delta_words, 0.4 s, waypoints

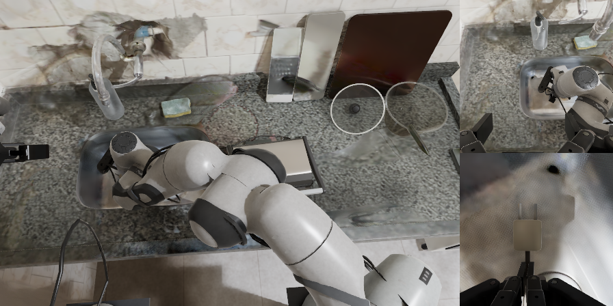R -351 1087 423, -19 98 7, 40 1 92, 5. L -420 570 283, -5 88 47, 100 3 5, 88. Camera 973, 0 90 44, 100 0 0

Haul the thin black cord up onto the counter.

R right 58 up 50 away 1 tipnear 1 cw 14 tipright 2 close 5
